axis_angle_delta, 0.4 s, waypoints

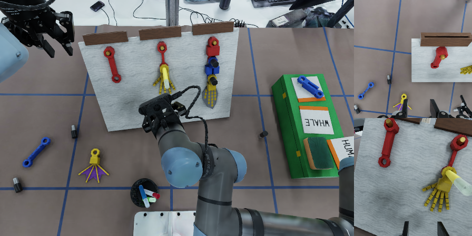R 456 27 198, 71 19 -67, 39 -91 16, 49. L 515 256 411, -3 -1 -100, 13 -99 0, 39. Camera 199 -14 797, 34 -2 -94, -1 -100 2

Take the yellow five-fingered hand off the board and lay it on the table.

right position: 4.9 -1.9 0.8; rotation: 0.54 -0.67 -0.51 26.6; gripper: 5.1
left position: 0.0 0.0 -0.1; rotation: -0.25 0.66 0.71 0.5
